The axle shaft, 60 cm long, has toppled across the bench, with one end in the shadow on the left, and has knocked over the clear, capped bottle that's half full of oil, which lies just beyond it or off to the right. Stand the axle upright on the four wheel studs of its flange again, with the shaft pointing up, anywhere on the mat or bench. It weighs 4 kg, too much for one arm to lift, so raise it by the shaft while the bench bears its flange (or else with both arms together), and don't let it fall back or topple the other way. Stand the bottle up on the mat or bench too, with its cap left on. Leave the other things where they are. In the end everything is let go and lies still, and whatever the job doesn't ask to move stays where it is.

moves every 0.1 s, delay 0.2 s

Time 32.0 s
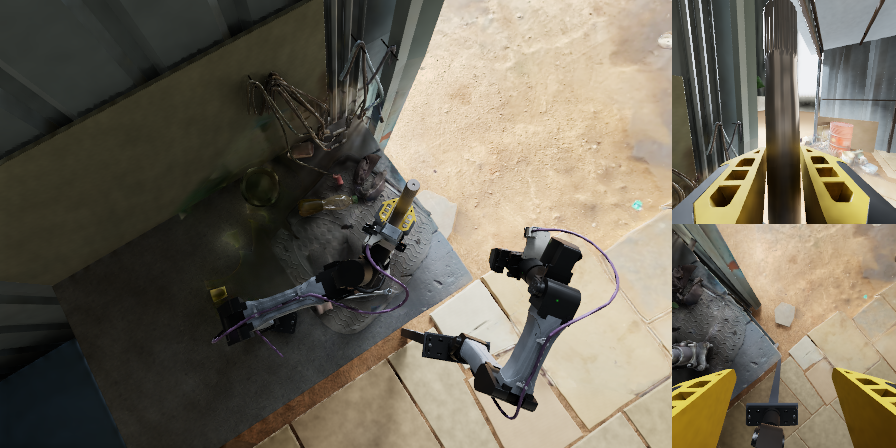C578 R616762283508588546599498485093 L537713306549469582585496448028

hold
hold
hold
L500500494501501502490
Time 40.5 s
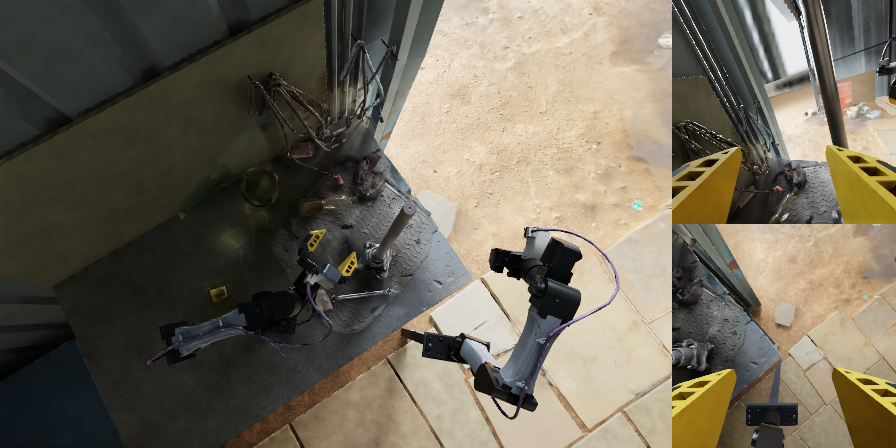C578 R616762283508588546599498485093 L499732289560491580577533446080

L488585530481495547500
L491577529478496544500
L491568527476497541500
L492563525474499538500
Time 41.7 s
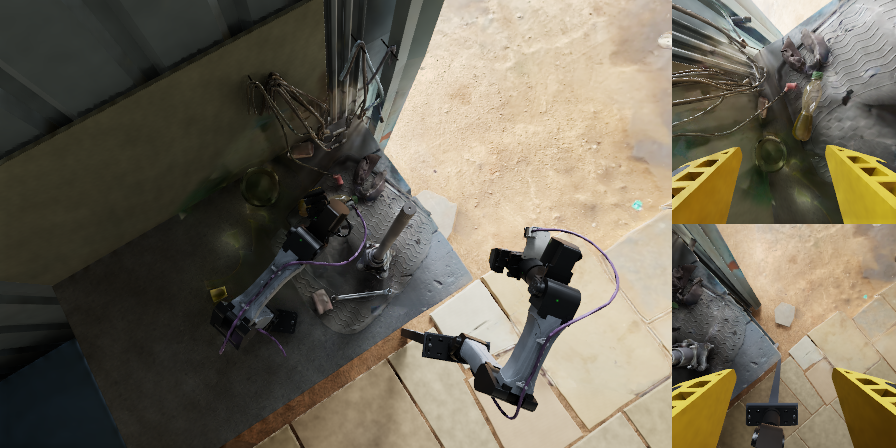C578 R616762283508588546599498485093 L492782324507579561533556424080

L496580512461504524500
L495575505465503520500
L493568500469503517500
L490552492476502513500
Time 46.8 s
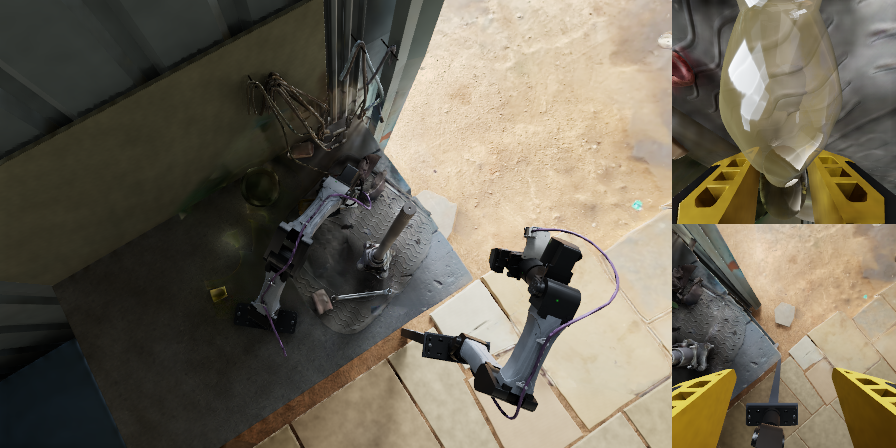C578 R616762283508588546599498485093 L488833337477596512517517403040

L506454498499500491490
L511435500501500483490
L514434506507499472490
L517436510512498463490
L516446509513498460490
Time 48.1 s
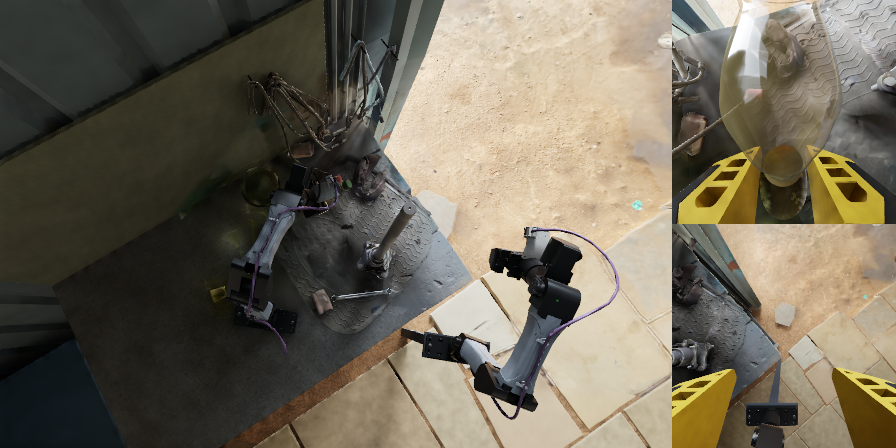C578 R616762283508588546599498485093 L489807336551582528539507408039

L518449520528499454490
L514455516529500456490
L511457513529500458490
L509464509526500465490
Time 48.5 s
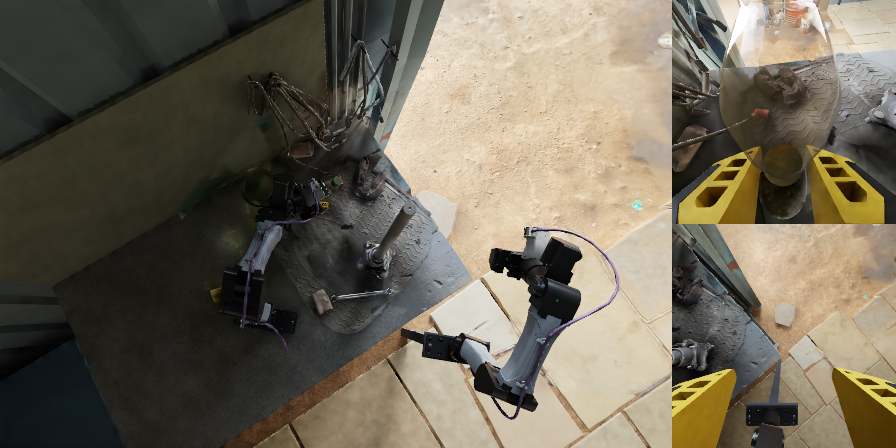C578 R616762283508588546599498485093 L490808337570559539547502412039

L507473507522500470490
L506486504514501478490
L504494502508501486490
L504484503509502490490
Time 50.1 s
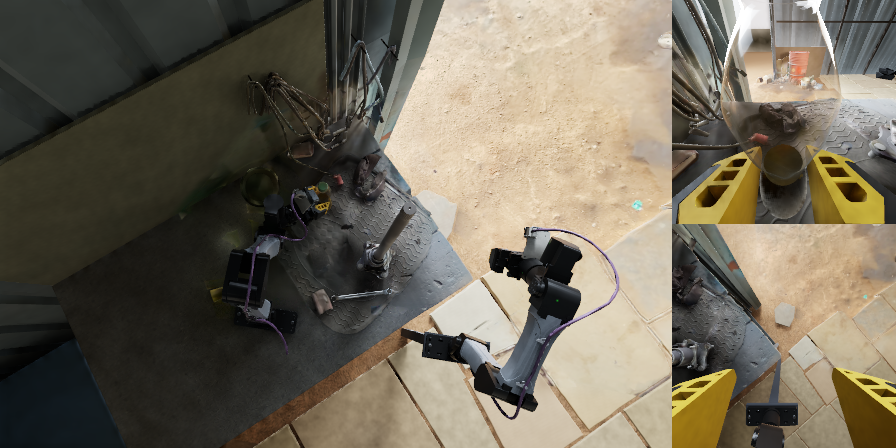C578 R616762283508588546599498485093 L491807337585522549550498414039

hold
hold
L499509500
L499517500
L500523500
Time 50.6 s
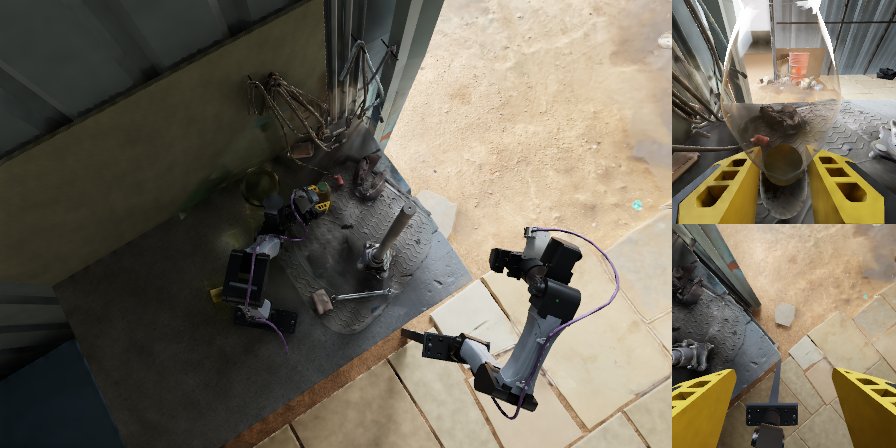C578 R616762283508588546599498485093 L491807337585521549550499414039

L500523501
L500513502
L500505503504500500490
L499504501
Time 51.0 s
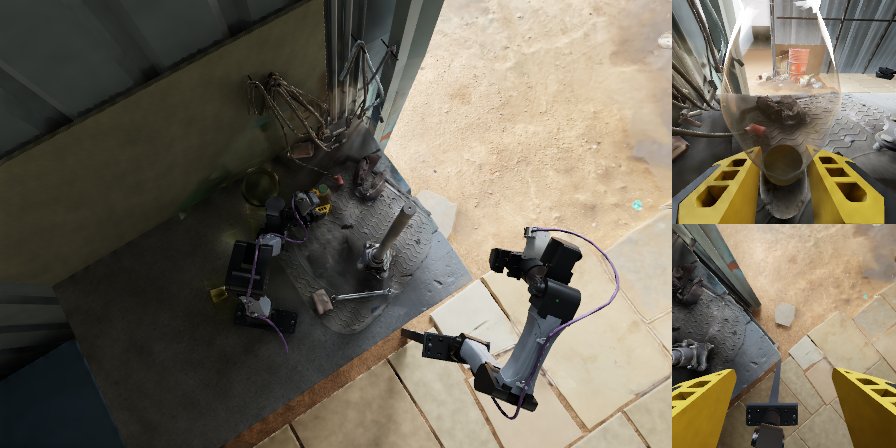C578 R616762283508588546599498485093 L491815337585523548550497414039

L499504500
L499504500
L499504500
L499504500499499501540
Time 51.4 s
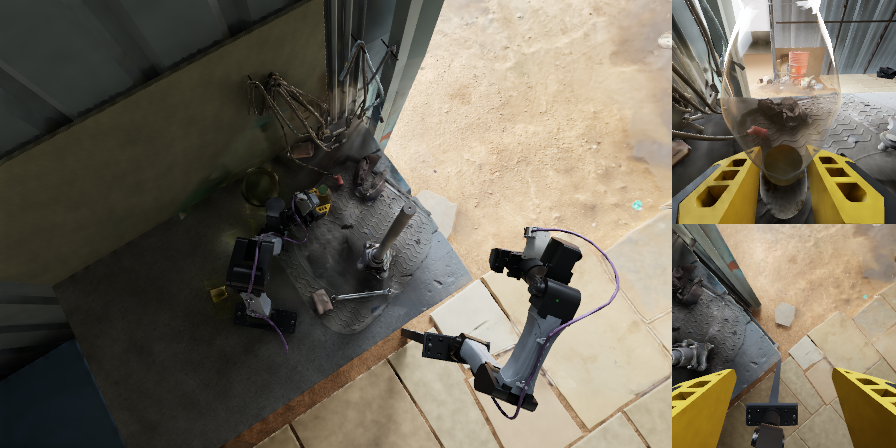C578 R616762283508588546599498485093 L491815337585521549550499413039

L499504500499499501540
L499504500499499501540
L499505500498499501517
L499505500498499501512
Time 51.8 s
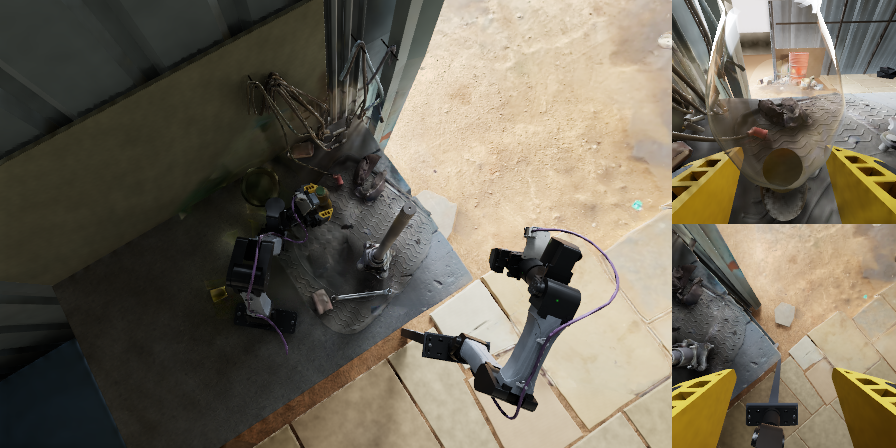C578 R616762283508588546599498485093 L491814337585520549550500413079

L499505499498499501505
L499505499
L499505500
L499503500
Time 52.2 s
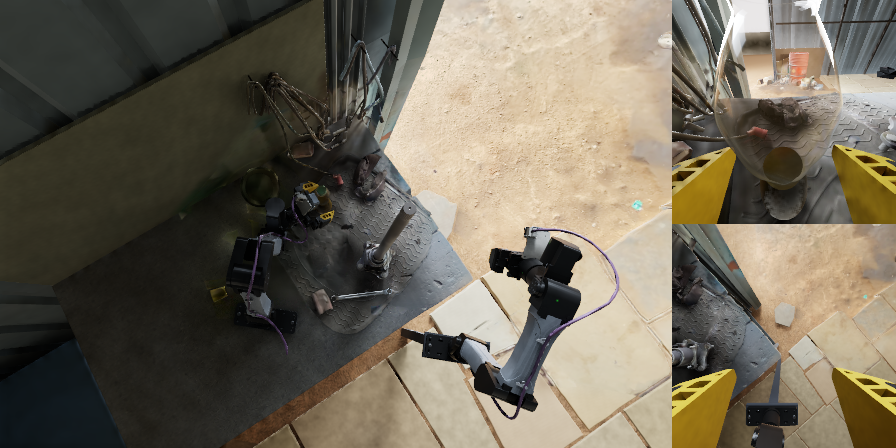C578 R616762283508588546599498485093 L491815337585520549550499413093

L493501496
L487498492
L475492484
L468482478
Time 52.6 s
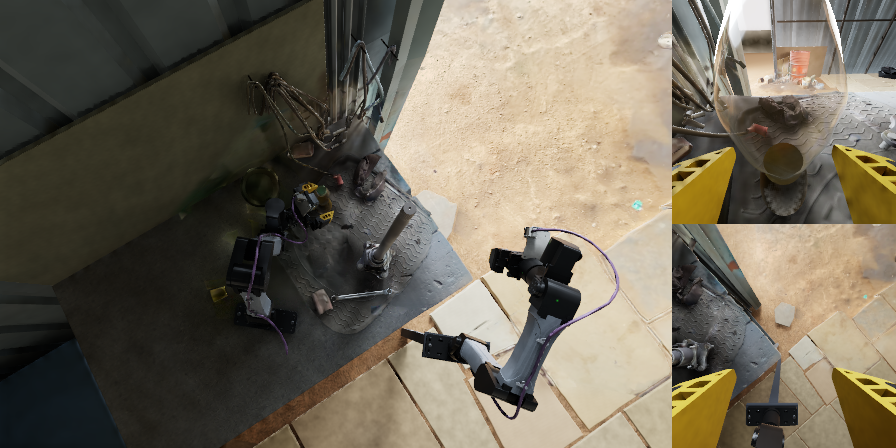C578 R616762283508588546599498485093 L489817337583523550552497415093

L468471475504504499500
L472467474505506499500
L484475476503507499500
L492483479501508499500
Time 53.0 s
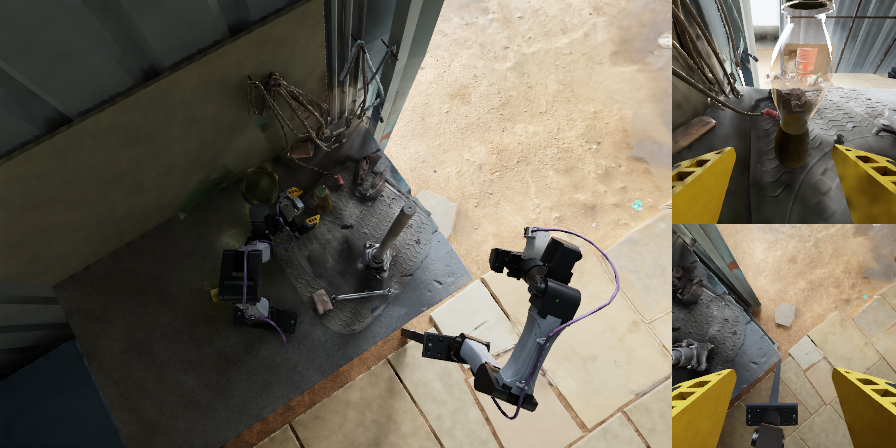C578 R616762283508588546599498485093 L478814333581523554556498417093

L501491483499508498500
L503494487499506498500
L505492491501505498500
L504490492502505499500
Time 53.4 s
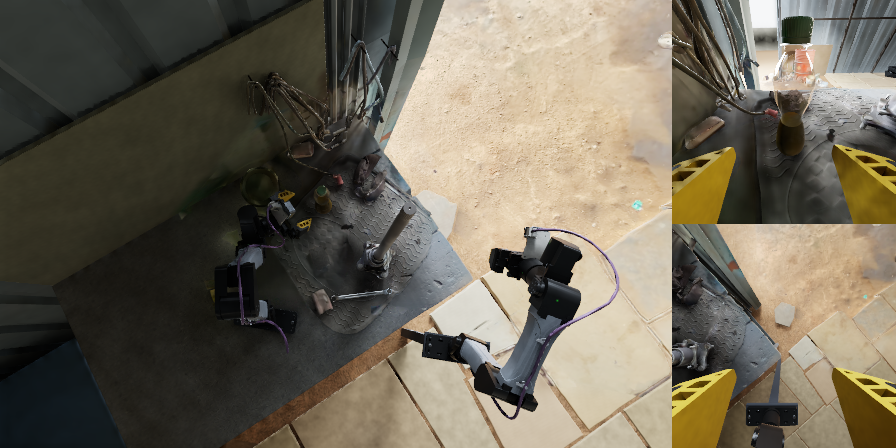C578 R616762283508588546599498485093 L473810329582523553554498416093

L504489493502505499500
L504489494503504499500
L503489496503503499500
L502493498
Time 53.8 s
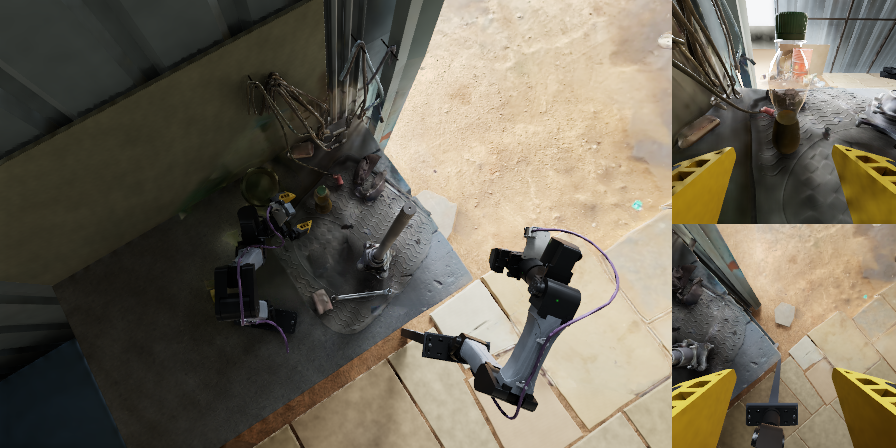C578 R616762283508588546599498485093 L474810328583523551553497415093

L501497499
hold
hold
hold
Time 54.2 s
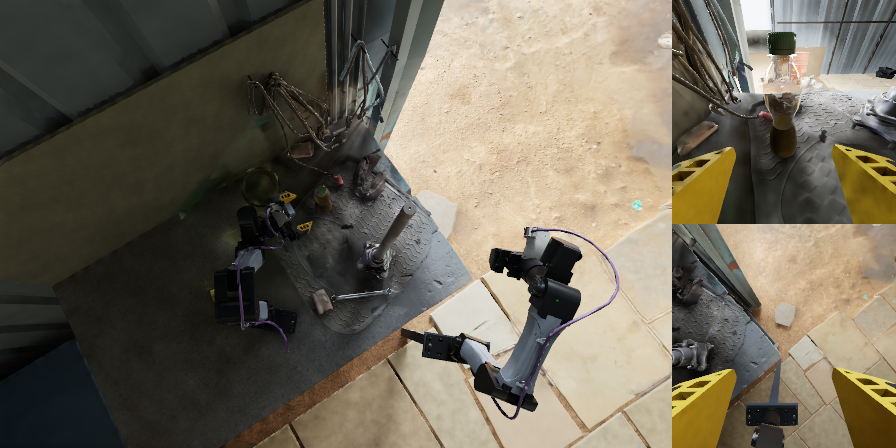C578 R616762283508588546599498485093 L474808327584521549551498414093

hold
hold
hold
hold
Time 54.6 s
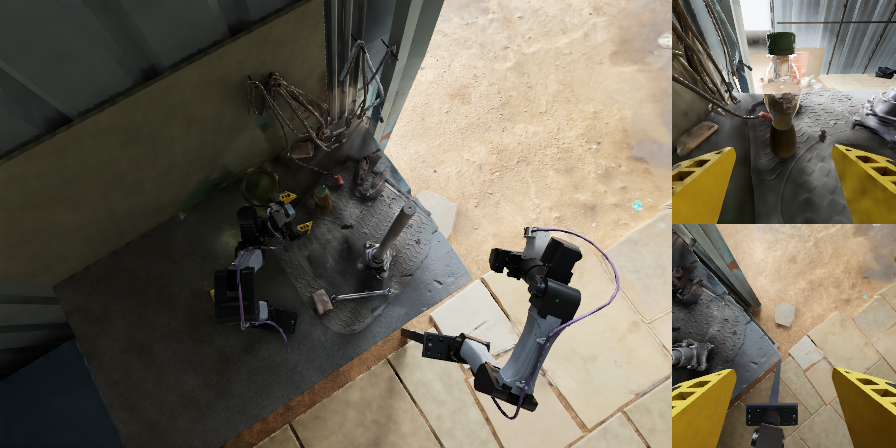C578 R616762283508588546599498485093 L474808327584521549551498414093

hold
hold
hold
hold
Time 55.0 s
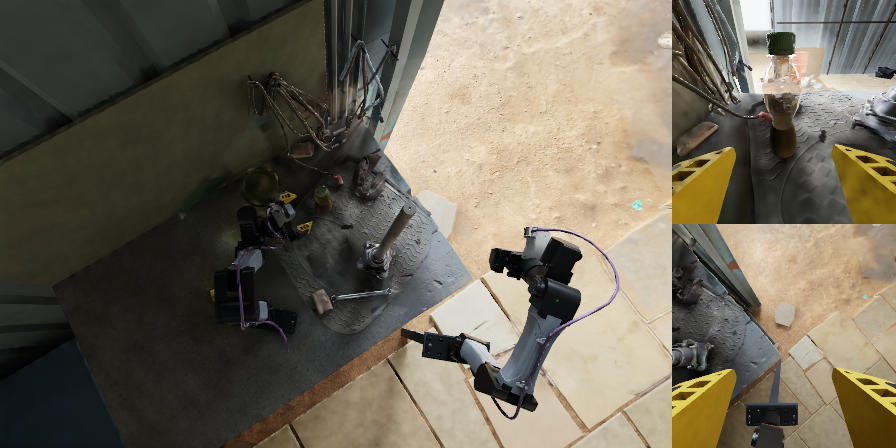C578 R616762283508588546599498485093 L474808327584521549551498414093

hold
hold
hold
hold
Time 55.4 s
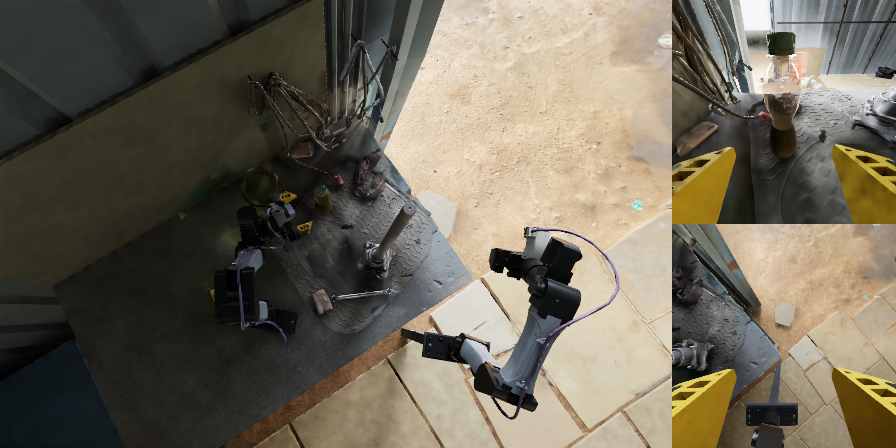C578 R616762283508588546599498485093 L474808327584521549551498414093

done
